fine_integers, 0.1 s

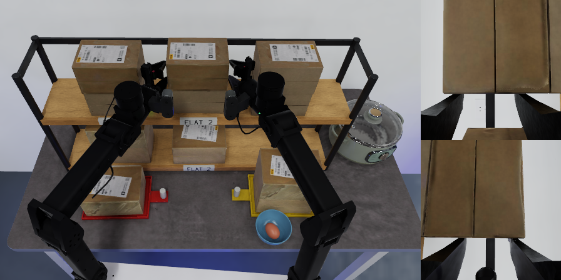R 484 -79 460, 87 50 -6, 7 0 100, 50. L 476 110 454, 93 -36 2, 2 0 -100, 58. Camera -246 -16 1084, 61 -1 -79, 2 -100 2
48401,-7881,45991,9828,16294,15622,5047,47647,10986,45373,-9954,14524,-14835,5769

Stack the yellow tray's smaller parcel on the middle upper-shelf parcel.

47976,-6470,45592,9550,16571,15850,4970,47032,9322,44775,-9538,15159,-15255,5868
